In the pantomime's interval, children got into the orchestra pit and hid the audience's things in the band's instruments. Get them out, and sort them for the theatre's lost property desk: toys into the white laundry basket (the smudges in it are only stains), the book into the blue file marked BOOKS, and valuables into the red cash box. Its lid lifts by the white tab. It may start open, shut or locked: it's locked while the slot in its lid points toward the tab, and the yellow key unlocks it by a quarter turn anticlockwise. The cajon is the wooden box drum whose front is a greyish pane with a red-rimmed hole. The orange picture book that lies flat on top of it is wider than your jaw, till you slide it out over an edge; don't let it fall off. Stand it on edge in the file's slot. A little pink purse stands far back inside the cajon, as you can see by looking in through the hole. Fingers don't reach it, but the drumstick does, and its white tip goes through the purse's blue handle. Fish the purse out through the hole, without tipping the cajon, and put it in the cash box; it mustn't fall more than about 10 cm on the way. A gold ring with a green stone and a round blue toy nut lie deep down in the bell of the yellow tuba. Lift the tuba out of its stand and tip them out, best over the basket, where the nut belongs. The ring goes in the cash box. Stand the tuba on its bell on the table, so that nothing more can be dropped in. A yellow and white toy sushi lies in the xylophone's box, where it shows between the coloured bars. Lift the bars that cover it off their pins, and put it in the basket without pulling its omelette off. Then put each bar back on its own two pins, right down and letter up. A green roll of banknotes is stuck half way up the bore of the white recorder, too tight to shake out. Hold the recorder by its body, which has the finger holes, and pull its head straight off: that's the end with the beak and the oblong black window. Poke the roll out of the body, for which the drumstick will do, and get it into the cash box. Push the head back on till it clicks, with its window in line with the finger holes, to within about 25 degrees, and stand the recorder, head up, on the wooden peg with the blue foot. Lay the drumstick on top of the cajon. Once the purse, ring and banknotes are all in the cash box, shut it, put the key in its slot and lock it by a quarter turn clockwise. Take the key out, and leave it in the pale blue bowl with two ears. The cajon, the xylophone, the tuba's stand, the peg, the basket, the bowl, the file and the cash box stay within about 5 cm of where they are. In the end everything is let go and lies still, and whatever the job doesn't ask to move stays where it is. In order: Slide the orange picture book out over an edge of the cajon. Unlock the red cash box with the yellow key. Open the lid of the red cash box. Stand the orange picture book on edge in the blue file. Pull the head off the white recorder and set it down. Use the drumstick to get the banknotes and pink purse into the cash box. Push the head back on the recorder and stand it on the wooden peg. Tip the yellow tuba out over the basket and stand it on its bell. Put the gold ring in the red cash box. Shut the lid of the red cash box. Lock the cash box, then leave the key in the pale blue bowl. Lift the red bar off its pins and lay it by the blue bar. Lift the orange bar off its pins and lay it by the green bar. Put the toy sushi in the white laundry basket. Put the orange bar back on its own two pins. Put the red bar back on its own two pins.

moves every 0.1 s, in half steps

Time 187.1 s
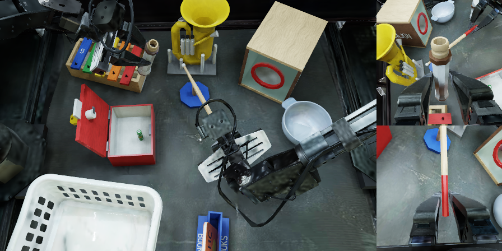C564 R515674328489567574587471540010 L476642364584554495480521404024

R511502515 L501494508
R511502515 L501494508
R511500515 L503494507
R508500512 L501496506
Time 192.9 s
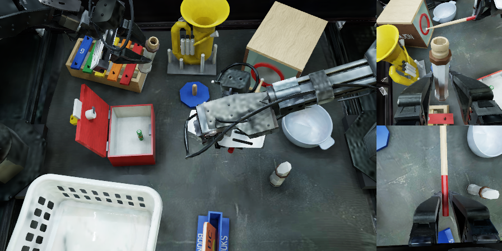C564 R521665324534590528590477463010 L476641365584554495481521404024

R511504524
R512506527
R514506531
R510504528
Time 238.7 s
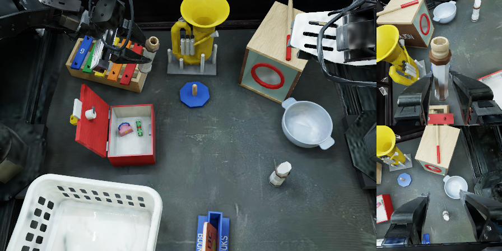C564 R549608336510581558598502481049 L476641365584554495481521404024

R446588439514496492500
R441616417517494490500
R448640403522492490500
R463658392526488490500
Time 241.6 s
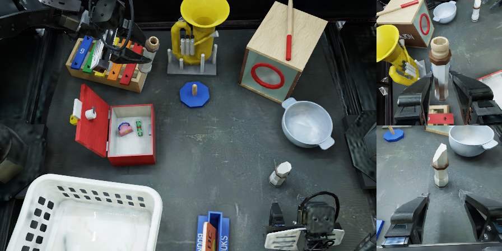C564 R548681295497545589600503502049 L476641365584554496481521404024

R496514526500506500500
R494518531502508499500
R492516532502508499500
R493518529502506499500
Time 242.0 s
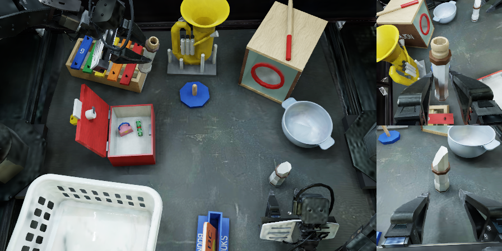C564 R548682300500546589600504498049 L476641365584554495481521404024

R497520528501506497500
R496520526
R498520525
R497518523504504498500
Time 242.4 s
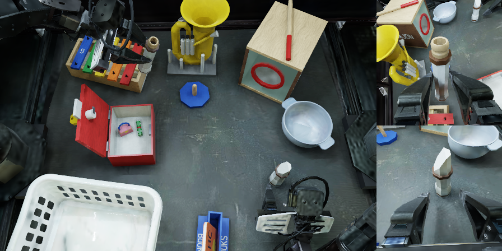C564 R547684303502546589600504496049 L476641365584554495481521404024

R499518522
R499516518
R500514515
R500516515
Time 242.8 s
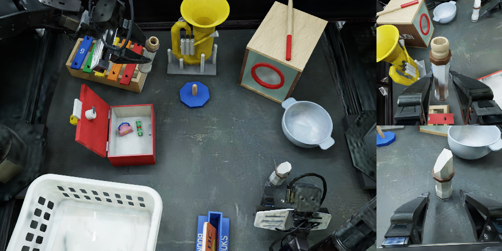C564 R547685305503546589600504495049 L476641365584554495481521404024

R501516517
R501516517
R499516518503502497500
R501514517
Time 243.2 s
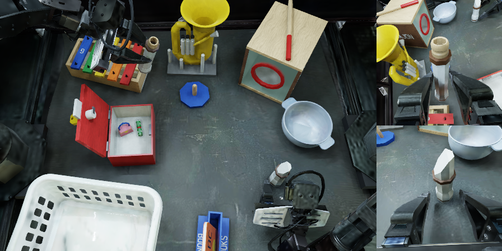C564 R547686307503546589600504494049 L476641365584554495481521404024

R500514515
R500514515
R501516517
R501514517
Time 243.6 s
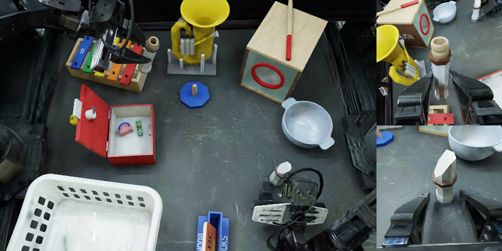C564 R547687308503546589600504494049 L476641365584554495481521404024

R501514517
R501514517
R502514514
R501512513
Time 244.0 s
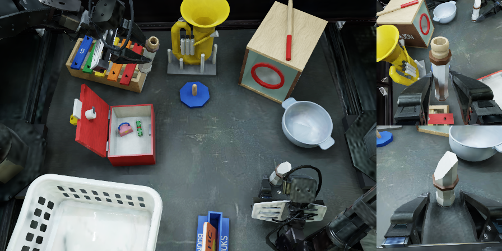C564 R547687309503546589600504494049 L476641365584554495481521404024

R502512510
R502510510501502497460
R503510507501502497460
R503510507503502497464
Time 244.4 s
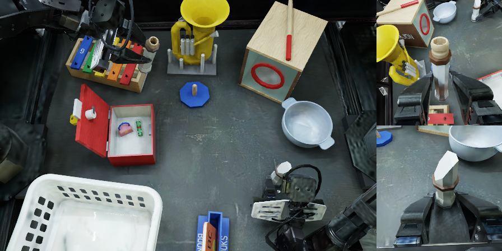C564 R547688310504546589600504494032 L476641365584554495481521404024

R502510505502502499469
R502510505502502499469
R502508504501500497469
R502508504
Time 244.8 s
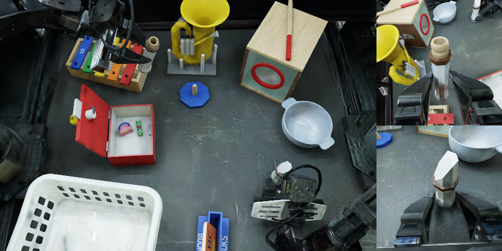C564 R547688310504545589600504494032 L476641365584554495481521404024

R502508505
R502508504
R502508504
R502508504
R502508504
R502508504
R502508504
R501508502
R502508504
R501508502
R502496504
R502484504
R501474502
R502470504
R497466503496500500490 L505502496
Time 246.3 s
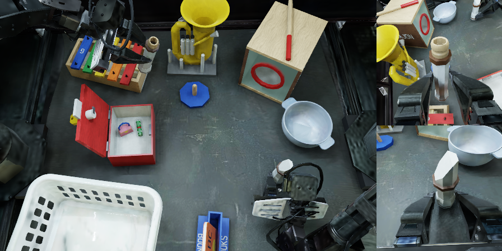C564 R547685311504545589600503494032 L476641365584554496481521404024

R494464507492500501490 L510506493496498500490
R491462510490502502490 L515506489494498501490
R491462510490500502490 L517510484494500501490
R491464510491500500490 L518508486493500499490
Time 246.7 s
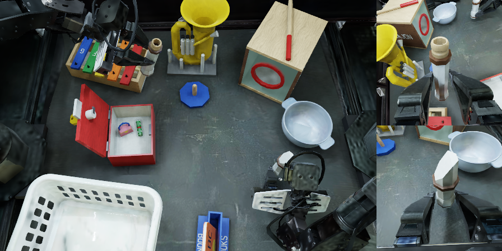C564 R546679312504549587600503493032 L478642364584553495483519403024

R492464508491498500490 L518508486493500499490
R492470508492500501490 L514508487493500499490
R493472510490500502490 L519508483493500499490
R492472512490500502490 L524510480491500500490
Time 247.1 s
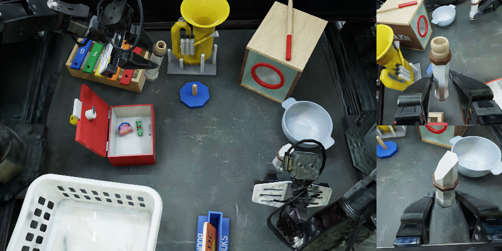C564 R545674314504553585600503493032 L480644362585552494484515402024

R489470516488498503490 L529512476489498500490
R489470516487498501490 L529514476489498500490
R489470514487498501490 L530510478488498499490
R487470515488498503490 L530508478488498499490
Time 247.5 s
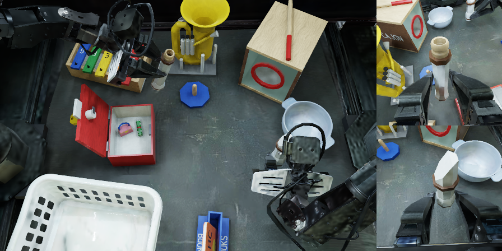C564 R544670316504559581600503493032 L485647359585552491485508401024

R488472516488498503490 L532506479490498498490
R491478510490498502490 L526502484494498496490
R490478511490500502490 L525502482492498497490
R490476513490498502490 L525504482493498499490
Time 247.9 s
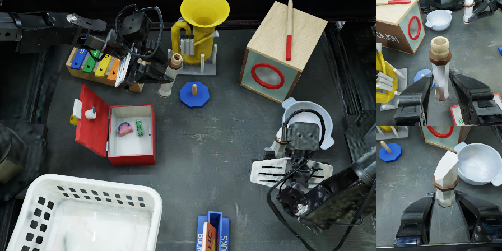C564 R543666319503564577600504493032 L488648356585551490487502401024

R489472516489498505490 L530504478491498500490
R489472516487498506490 L531504475490498498490
R489472516486498504490 L531504475490500498490
R490472517488498503490 L531504477490498498490
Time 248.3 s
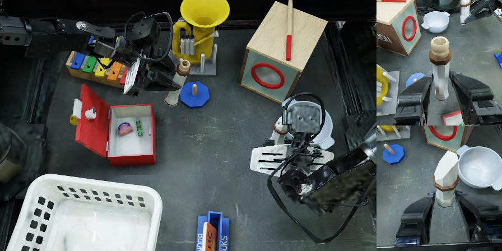C564 R541662321501569572600505494032 L492650353586550488489495401024

R488472516488498503490 L532504479490498498490
R490478511490498502490 L525500482493500499490
R490478511491498504490 L524500480493500499490
R490474511489498505490 L526500480493498499490
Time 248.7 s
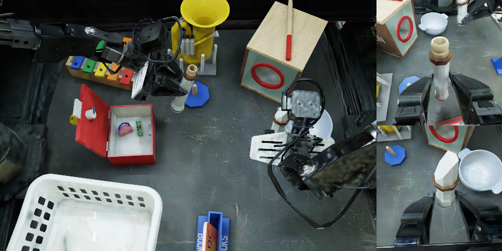C564 R541659324501572569600505494032 L496652350586550487490490401024

R489472514489498505490 L531504475491498500490
R488470516487498506490 L532502475490498498490
R488470516487496506490 L531502475490498498490
R486468517488496508490 L531502475490498498490
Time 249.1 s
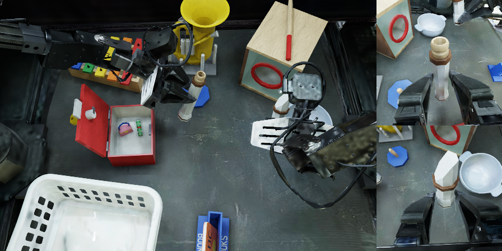C564 R540655327499577563600507494032 L500654346586549485493483402024

R487468515488496508490 L531500475492498497490
R487476510492498506490 L524500480
R487476510492498506490 L523498479495500498490
R485472511490496507490 L525500478493500499490
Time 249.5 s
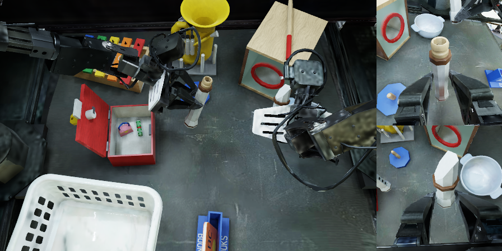C564 R540652329497580559600508495032 L504655343586548485495478403024

R485466515488498508490 L530500474491498500490
R485466515488498508490 L532502473491498500490
R485466515489496509490 L532500473492498497490
R485466515489496509490 L529500472490498498490
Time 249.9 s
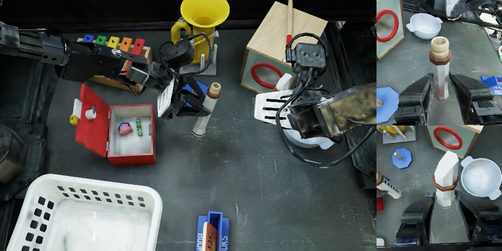C564 R540648333495584554599509495032 L508657340587547484498471404024

R485464515489496509490 L530498474492498497490
R483472512491498509490 L523496479
R484474509491498509490 L521498479495500498490
R485472511491496509490 L527498477493500499490
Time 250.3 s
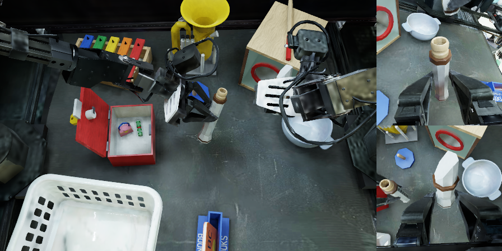C564 R540644335493587549599511495032 L512659337587547483500466406024

R487468515491496509490 L530500474493500499490
R486466517491496510490 L531498471492498497490
R485466515491496510490 L531496471490498498490
R485464515490496511490 L531498471492500497490
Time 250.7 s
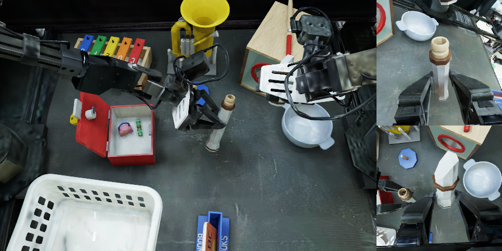C564 R540641338489589544599514495032 L516660333587546482502460408024

R485466515489496509490 L529498472492498497490
R485472511492498508490 L523494479
R485478507497498508490 L525492478495500498490
R485484500499496507490 L529490476494500496490
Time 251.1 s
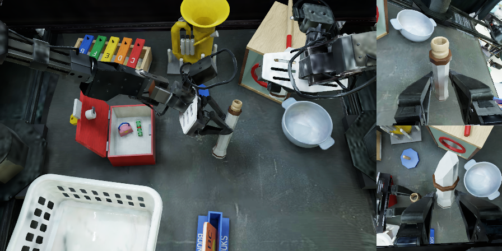C564 R539638339488591540599516495032 L520662330587545482505455411024

R485486500500496504490 L532492473492498497490
R487488501 L531494471492498497490
R486488502 L531490471491498495490
R489492500 L530490474491498495490
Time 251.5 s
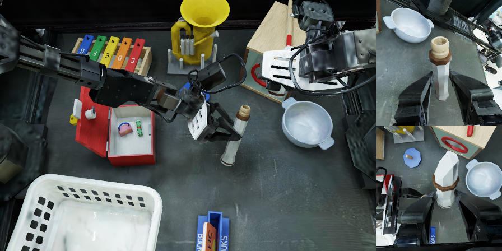C564 R538637339486591539598517496032 L524663327588544482507449414024

R494496501 L529490476494500496490
L526488480496500495490
R497504499 L523484483496500495490
R498508496 L522480486496500495490
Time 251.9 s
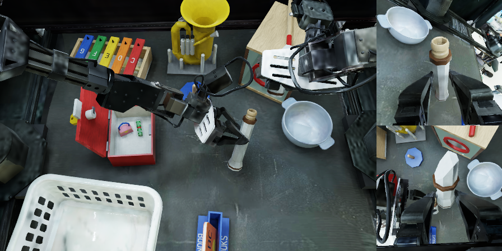C564 R538636339485591539598518496032 L528663325589543482509446417024

R498510495 L523482488496500495490
R499510492 L521480488498500495490
R499512492 L520480487498500495490
R500512491 L519480485498500495490
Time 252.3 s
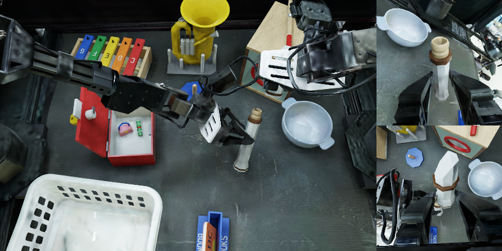C564 R537637339485591539598519495032 L530662324589541482510443418024

R502514490 L518480487
R504514489 L516482486498500495490
R504514489 L515482489
R505516491 L515480489
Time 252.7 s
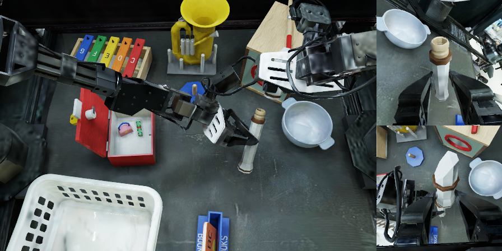C564 R537637338484591539598519495032 L532662324590540483511441420024

R505514491 L515480489500502496490
R505514491 L516480486498500495490
R502514490 L516480486
R504516489 L516480486
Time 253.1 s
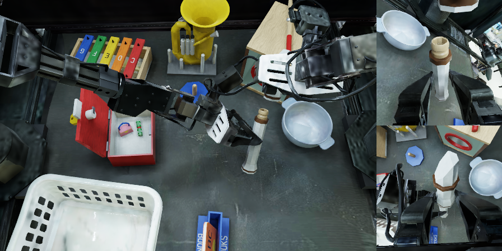C564 R537638338484591539598519495032 L534661324590540484512439422024

R504516489 L515480489500502496490
R504514489 L515480489500500496490
R505514491 L514480487
R506512493 L510482487502502495490
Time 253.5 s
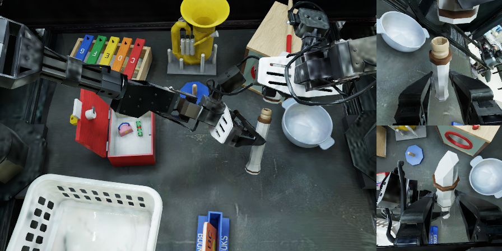C564 R536639337484591539598519496032 L536661323591539484514438423024

R506512495 L508480488502504495490
R506510493 L507480490502504495490
R506510493 L504482489502504495490
R504508494 L506482489502504495490
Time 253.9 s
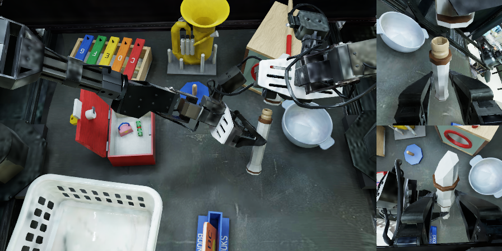C564 R537640337485591539598518496032 L536661323591539484513438423024

R504506498 L504484489503504497490
L502486495
L501488497
L502492499
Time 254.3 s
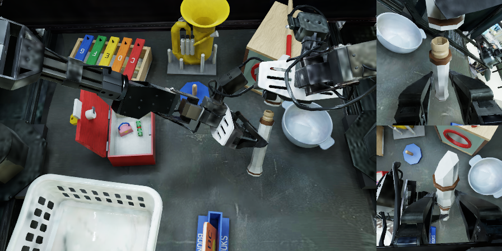C564 R537640337485591540598518496032 L536660322591538483511438422024

L503488501
L500494500
L499494503
L500496500
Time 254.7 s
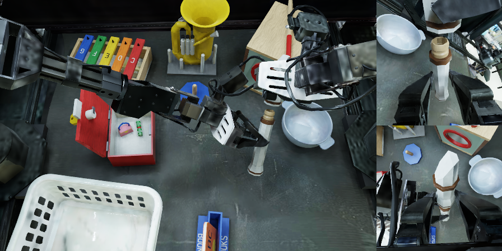C564 R537640337485591540598518496032 L537659322591538483511438422024

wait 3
R497496499
R493494499501502502490
R490494498
R489490496
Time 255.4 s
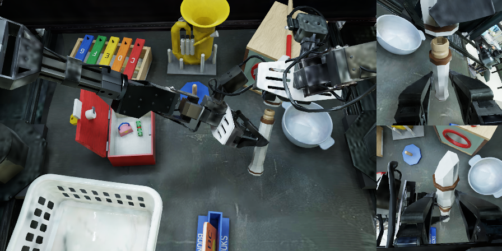C564 R537640337486591540598517495032 L537659322591538483511438422024

R491492495
R491496495498500501490
R493500494499502498490
R492502492
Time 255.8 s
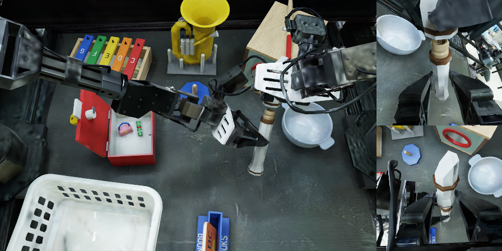C564 R537641336488591540599516494032 L537659322591538483511438422024

R492502492499502498490
R492502492
R495500494499500498490
R497500493
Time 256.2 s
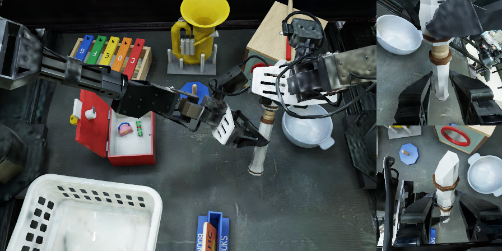C564 R536643336490591541599514494032 L537659322591538483511438422024

R499502494
R499502494
R500504496497500499490
R500504496
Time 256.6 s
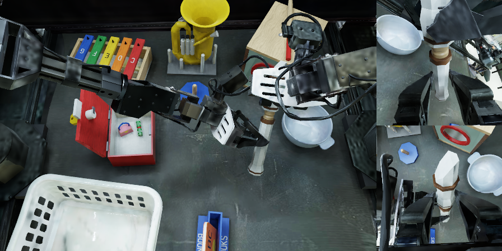C564 R536643335490591540599513493032 L537659322591538483511438422024

R499506494
R499506494
R499506492
R498508490
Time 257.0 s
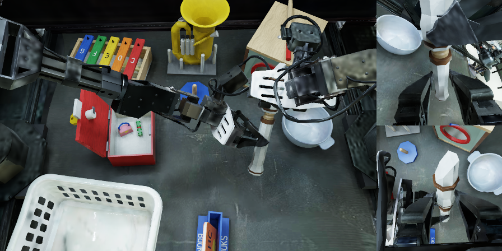C564 R536644335491591540599513493032 L537659322591538483511438422024

R500510489
R500510489
R499508492
R499508492
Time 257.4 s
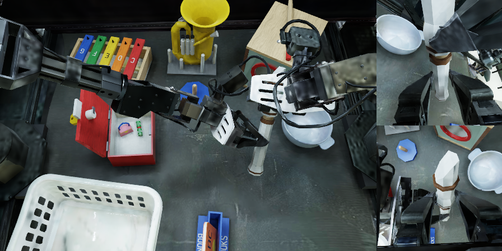C564 R536645333490591540599513493031 L537659322591538483511438422024

R499510492
R498510490
R499510492
R500512489 L502498504
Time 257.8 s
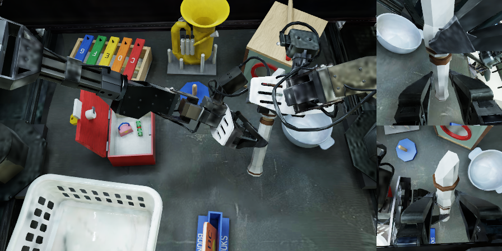C564 R536646333491591540599513493031 L536659322591538483511438422024

R500512489 L502496504
R499512487 L503494501
R500510491 L503496501
R501510493 L501496502
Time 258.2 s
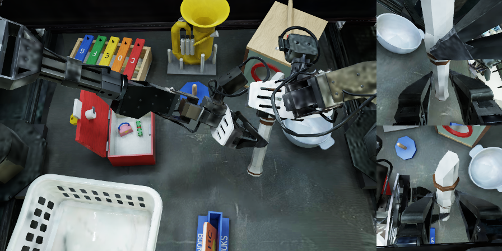C564 R536647332490591540599514493031 L536659322591538483511439422024

R500512489
R499512487 L501496502
R499514487
R500514489
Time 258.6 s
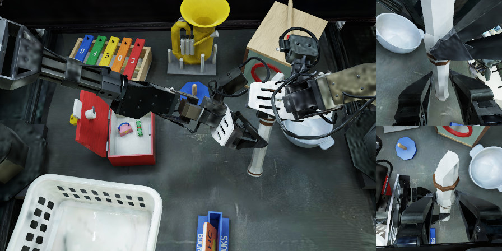C564 R536648331490591541599514492031 L536660321591538483511439422024

R500512489
R500512489 L503496501
R500512489
R500510489 L502496499
R500510489
R500510489 L501496502
R500510489
R500510489 L503496501
R500510489
R500510489 L501496502
R499508492 L501496502
R501506493 L501496502
R501502497
R503498501
R502494505 L502496499
R503490507
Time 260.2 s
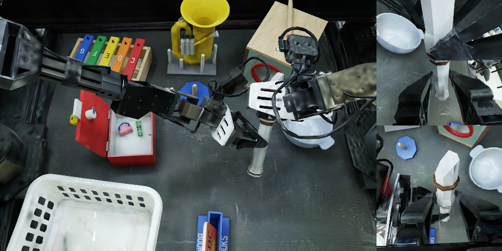C564 R536647332490591541599514494031 L536659321591538483511438422024

R502492505
R500492504
R501494502
R501496502
R499496503
R501496502
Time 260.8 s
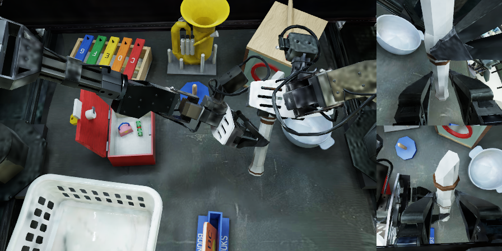C564 R536647332490591540599513494031 L537659322591537483511438422024

R499494503
R499496503
R501498502 L498504501
R499498503
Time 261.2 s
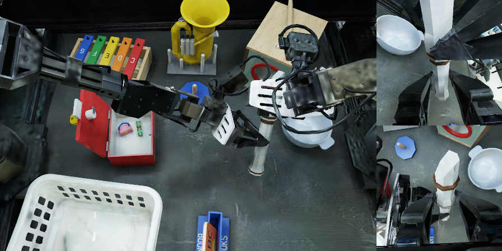C564 R536647332491591539599513494031 L537659322591537483511438422024

hold
hold
hold
L497504499
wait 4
L499504498
L498502501
hold
hold
L499504498
hold
hold
L499502498500500500523
L499504498500500500523
L500502500500500500518
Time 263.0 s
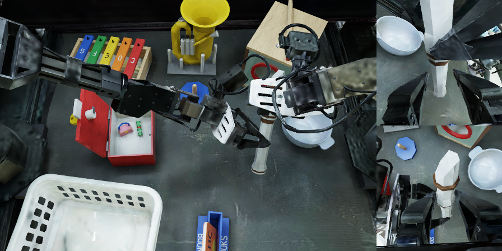C564 R536647332491591540599513493031 L537658322591537483511438422043

L499504498
L497504499
L499504498
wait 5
L499504498
hold
L487498501
L478492501
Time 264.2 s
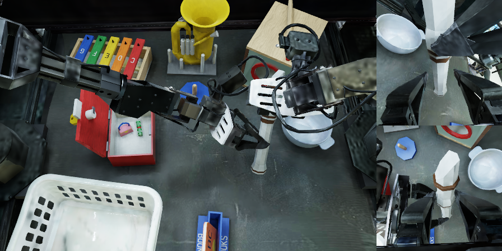C564 R536647332491591540599513493031 L535659322591538483511438422044

L474484505
L470482507
L469482509
L470482511
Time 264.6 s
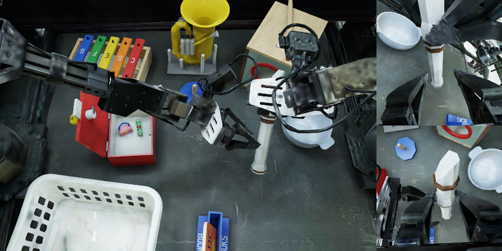C564 R536647332491591540599513493031 L530657321591538482510438422044

L471486518
L471488524502500499500
L473492527504500498500
L473494532
